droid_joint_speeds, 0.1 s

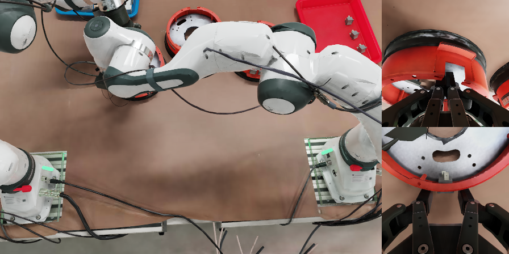R joints 69 59 1 -57 -1 116 87, 267 209 59, 0 0 -100, -28 -96 0, 42. L joints -34 33 7 -107 -33 117 -37, 435 181 48, -44 -23 -87, 49 -87 -2, 0. Camera -249 8 1085, 34 -2 -94, -7 -100 0

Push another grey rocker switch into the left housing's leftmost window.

[0.00, 0.01, 0.00, 0.02, 0.00, -0.01, 0.00, 0.50, 0.00, 0.00, 0.00, 0.00, 0.00, 0.00, 0.00, 1.00]
